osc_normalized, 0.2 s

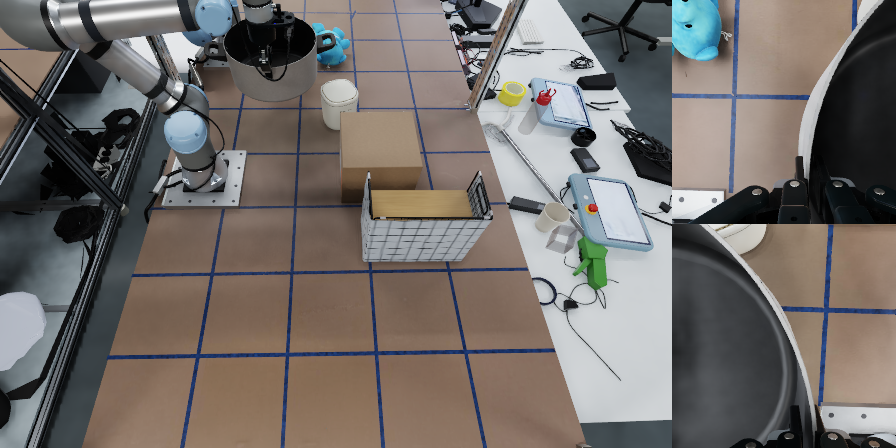R 243 -186 295, -1 0 -100, 2 -100 0, 9. L 236 108 296, 23 0 -97, 2 -100 0, 9. Camera 425 -1147 985, 2 51 -86, 100 -2 1

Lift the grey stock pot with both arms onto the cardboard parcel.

[0.053, -0.050, 0.027, 0.000, 0.000, 0.000, 1.00, 0.051, -0.045, 0.028, 0.000, 0.000, 0.000, 1.00]
